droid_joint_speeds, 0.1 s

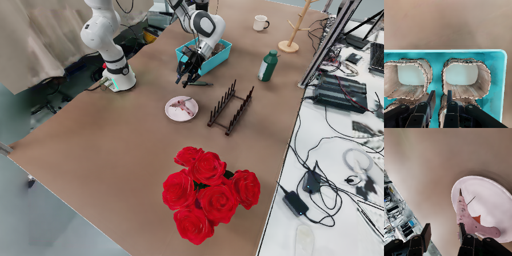R joints 19 17 8 -126 -37 99 -89, 407 -488 146, -22 -74 -63, 59 41 -70, 45. L joints -27 24 -41 -108 19 124 120, 277 -20 182, -1 3 -100, 27 96 2, 20. Camera 826 -1098 776, -30 50 -81, 87 49 -2

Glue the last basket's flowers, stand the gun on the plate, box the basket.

done
